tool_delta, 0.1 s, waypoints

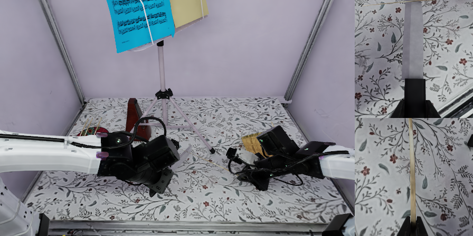R 205 585 378, -49 82 28, 47 -2 88, 4. L -51 529 344, 28 86 43, 83 1 -56, 24. Camera 663, -1 65 76, 100 2 0

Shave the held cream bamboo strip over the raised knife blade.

R440497477505508498496 L496501503499498500476
